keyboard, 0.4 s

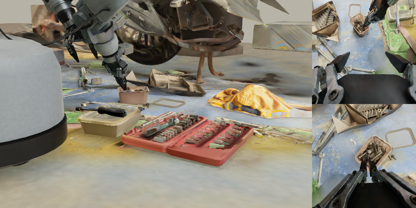R -110 257 1166, 24 86 45, 77 12 -63, 7. L -240 173 1227, 43 87 -25, -49 0 -87, 100. Camera 313, 0 26 97, 100 0 0

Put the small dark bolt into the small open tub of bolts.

R> z15
